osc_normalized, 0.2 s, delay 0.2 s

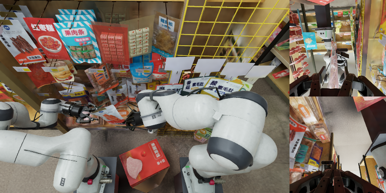R 248 129 711, 8 74 -67, -99 10 0, 1. L 296 294 700, -25 -96 13, 97 -25 5, 50. Camera -152 18 1682, 51 -1 -86, 0 -100 1

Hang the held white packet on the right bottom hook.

[0.003, -0.008, 0.004, -0.006, -0.008, -0.005, 0.99, -0.003, 0.003, 0.002, -0.003, -0.003, 0.004, -0.13]
